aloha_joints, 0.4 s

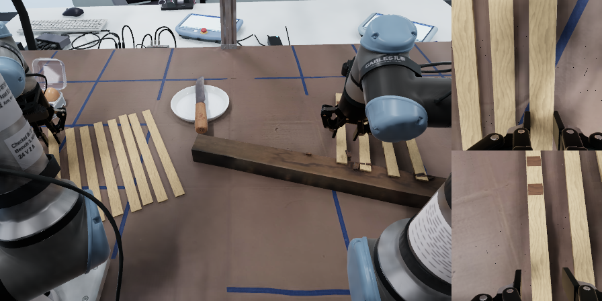R joints 87 -94 143 -156 -93 11, 411 -280 81, 29 -7 -96, -26 -97 0, 46. L joints -59 -103 -126 -40 90 186, 456 493 27, 0 0 -100, -42 91 0, 24. Camera -149 -14 601, 70 3 -71, 2 -100 -3
[-1.029, -1.796, -2.204, -0.700, 1.568, 3.253, 0.27, 1.512, -1.644, 2.489, -2.731, -1.631, 0.185, 0.52]

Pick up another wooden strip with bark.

[-1.026, -1.814, -2.215, -0.671, 1.568, 3.258, 0.44, 1.512, -1.644, 2.489, -2.731, -1.632, 0.186, 0.52]
